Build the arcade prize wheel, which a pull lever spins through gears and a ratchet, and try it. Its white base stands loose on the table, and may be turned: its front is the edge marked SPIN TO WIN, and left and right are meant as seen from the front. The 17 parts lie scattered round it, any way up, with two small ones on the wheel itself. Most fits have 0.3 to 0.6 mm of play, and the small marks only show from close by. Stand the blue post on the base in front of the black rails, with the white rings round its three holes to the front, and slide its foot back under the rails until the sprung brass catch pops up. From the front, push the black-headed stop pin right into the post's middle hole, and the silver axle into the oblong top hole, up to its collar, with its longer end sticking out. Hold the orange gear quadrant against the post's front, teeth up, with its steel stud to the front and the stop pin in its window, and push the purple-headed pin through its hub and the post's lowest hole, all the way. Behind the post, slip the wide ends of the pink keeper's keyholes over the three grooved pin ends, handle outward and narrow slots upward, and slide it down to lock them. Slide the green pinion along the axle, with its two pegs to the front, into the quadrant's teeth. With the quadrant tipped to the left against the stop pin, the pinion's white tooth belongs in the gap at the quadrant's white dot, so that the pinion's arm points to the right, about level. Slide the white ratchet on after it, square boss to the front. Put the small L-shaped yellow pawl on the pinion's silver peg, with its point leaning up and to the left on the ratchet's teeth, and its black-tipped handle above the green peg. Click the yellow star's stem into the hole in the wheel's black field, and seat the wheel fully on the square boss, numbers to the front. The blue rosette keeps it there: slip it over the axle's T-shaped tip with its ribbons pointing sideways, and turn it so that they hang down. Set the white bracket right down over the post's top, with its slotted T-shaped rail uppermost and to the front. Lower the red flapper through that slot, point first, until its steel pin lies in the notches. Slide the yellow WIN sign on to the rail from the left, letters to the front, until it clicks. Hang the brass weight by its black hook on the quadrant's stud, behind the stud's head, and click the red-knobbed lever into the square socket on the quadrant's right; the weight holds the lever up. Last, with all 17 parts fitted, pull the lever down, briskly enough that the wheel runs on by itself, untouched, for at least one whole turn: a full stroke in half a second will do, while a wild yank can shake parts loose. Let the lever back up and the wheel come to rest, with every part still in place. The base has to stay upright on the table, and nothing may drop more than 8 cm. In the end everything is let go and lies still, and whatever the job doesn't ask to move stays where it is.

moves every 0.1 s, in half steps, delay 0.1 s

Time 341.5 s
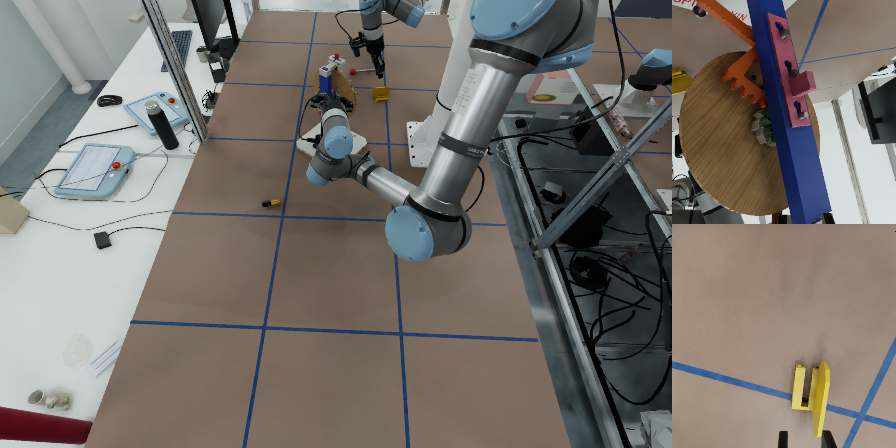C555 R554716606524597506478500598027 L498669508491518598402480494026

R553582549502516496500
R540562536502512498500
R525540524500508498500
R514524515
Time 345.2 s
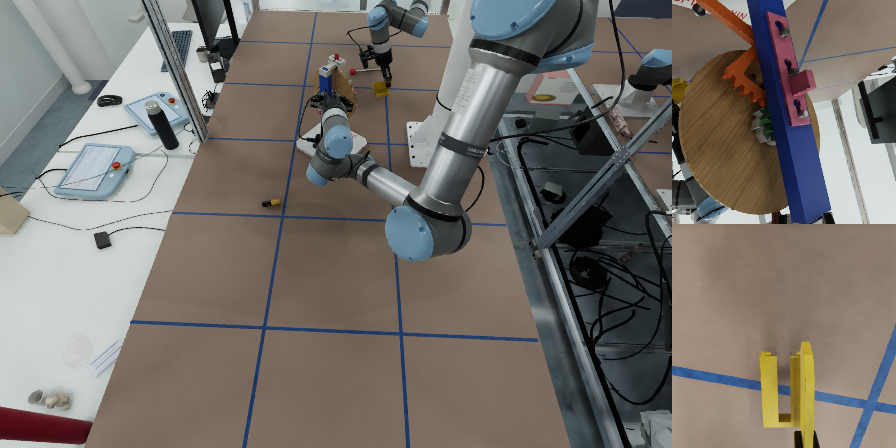C555 R565731614527596504487499599005 L498668508491517598402480494026

R504352403504512500495
R506338383506516499495
R509328370506518499495
R506326363506520499495
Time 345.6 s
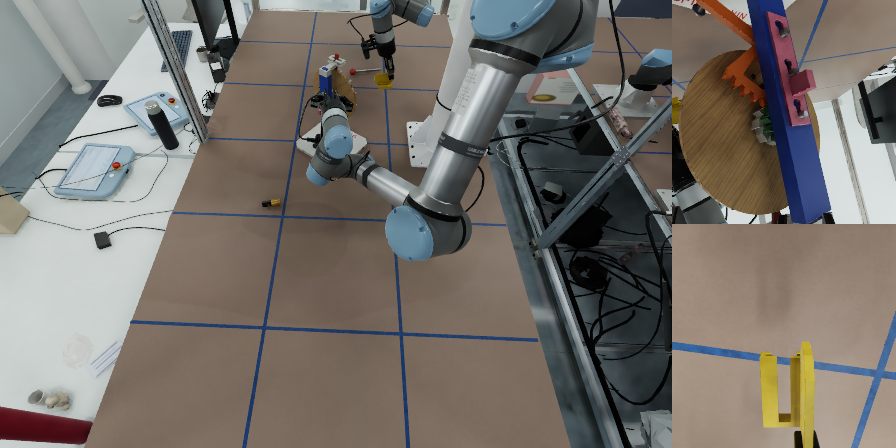C555 R566715603527596505491497600005 L498668508491517598402480494026

R501324359506522499495
R493330354506526501495
R482334349504530502495
R466342345502536504495
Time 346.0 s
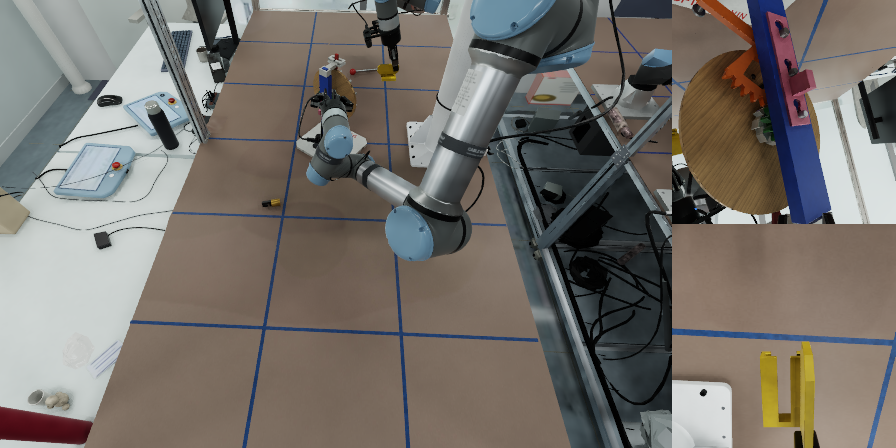C555 R566695586528596505501495600005 L498668508491517598402480494026

R453350342500540504495
R437364340499544506495
R425374337497548506495
R410386336495552507495
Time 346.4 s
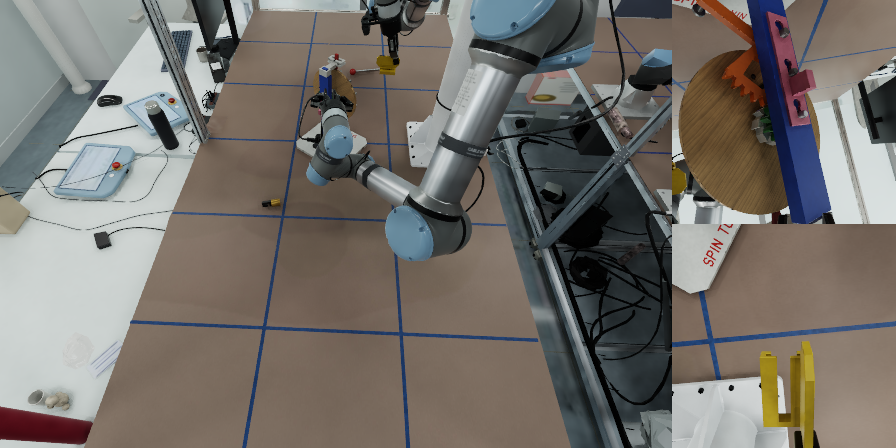C555 R561677567527596501516494598005 L498668508491517598402480494026

R400396338494554505495
R393404338492556503495
R387410339492556503495
R390418349490552501495
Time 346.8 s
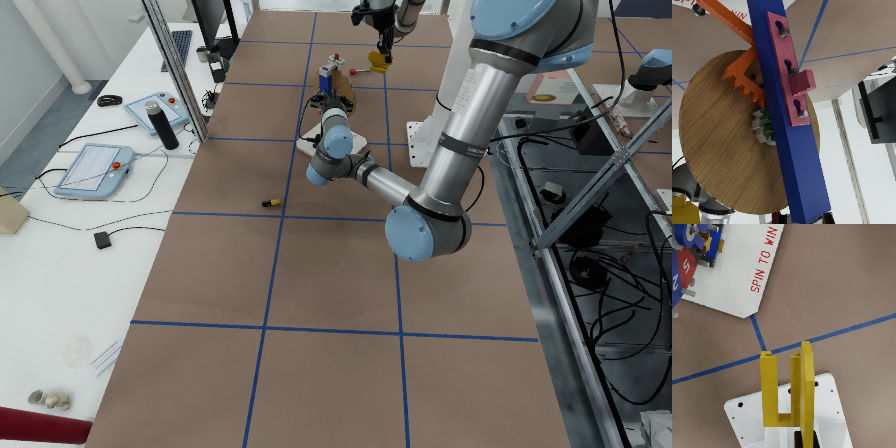C555 R549665548524597494538497593005 L498668508491517598402480494026

R395424358490548501495
R407436381492542501495
R417444400494536501495
R425458437494526501495
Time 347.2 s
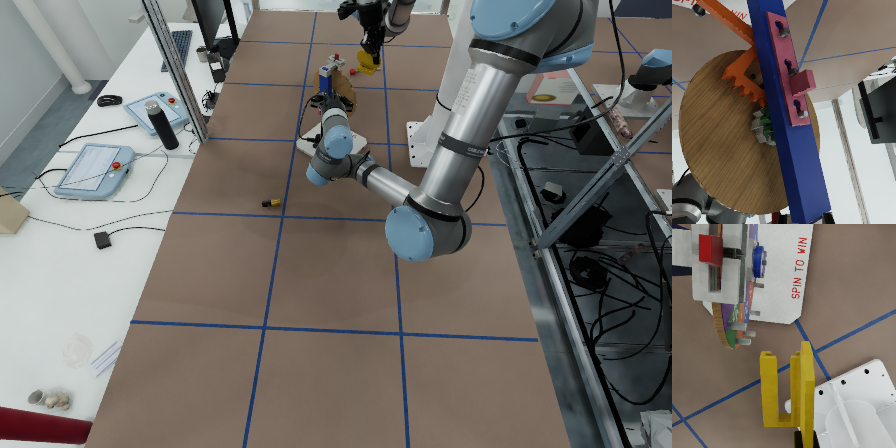C555 R537656531521597486556500583005 L498668508491517598402480494026

R430470469496518500495
R441480494498510500495
R451486509498506500495
R465492510
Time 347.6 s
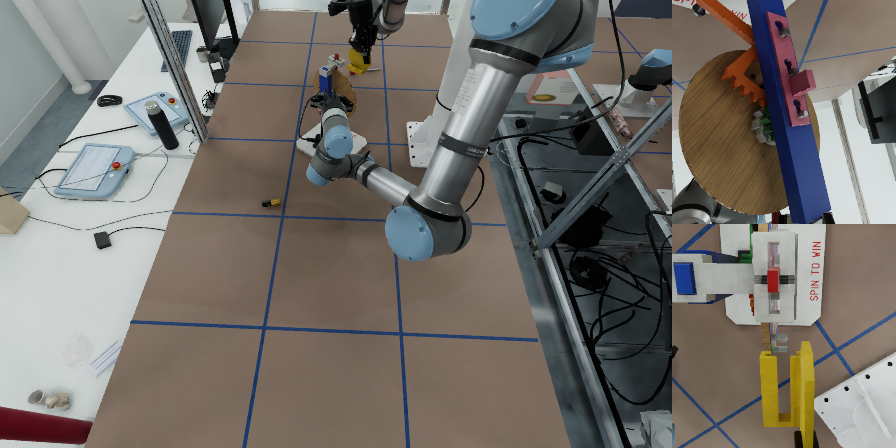C555 R529653526520596482563501578005 L498668508491517598402480494026

R479494508
R486496505
R492498505
R496498502
